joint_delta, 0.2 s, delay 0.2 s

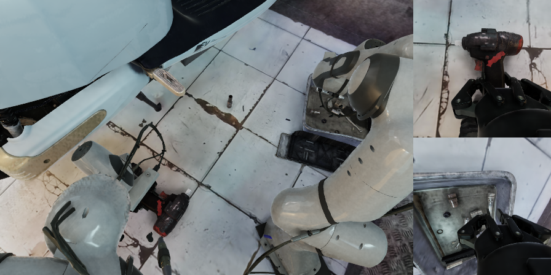R joints -45 27 1 -123 1 166 84, 453 -751 61, 20 -18 -96, 73 -63 27, 28. L joints 78 -21 -108 -153 -60 128 -15, 267 106 38, -35 -26 -90, -61 80 0, 56. Camera 52 -30 963, 38 -14 -92, -35 -94 0

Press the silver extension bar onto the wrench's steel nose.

R502519497517514504494499 L500500500500500500500460
